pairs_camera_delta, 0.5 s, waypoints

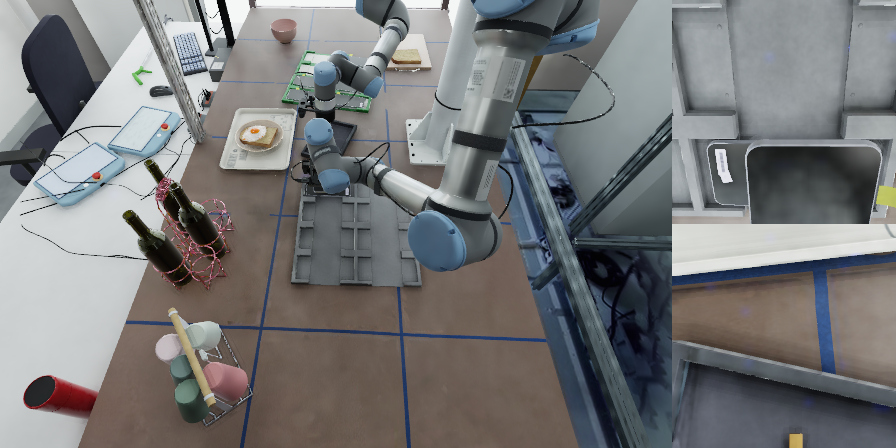R -41 -338 1434, 0 58 82, 14 -81 57, 12. L -37 -169 1233, 3 25 97, -100 -3 4, 76. Camera 995, -1 -58 -82

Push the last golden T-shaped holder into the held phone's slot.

R: position x=+2 y=-16 z=-28 rotation rx=+0.0 ry=-2.8 rz=-4.0 grip=-1 | L: position x=+0 y=+0 z=+0 rotation rx=+0.0 ry=+0.0 rz=-0.1 grip=-40
